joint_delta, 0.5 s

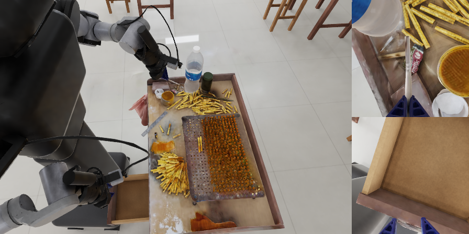R joints 32 -33 29 -144 -11 74 -85, 106 -158 11, 24 24 -94, 46 -88 -11, 24. L joints 5 46 0 -137 31 92 82, 303 336 108, 41 8 -91, -32 -92 -23, 5. Camera 356 -321 825, -1 53 -85, 100 2 0

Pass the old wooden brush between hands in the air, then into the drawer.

R451507506483495567494499 L500523489500508487479495
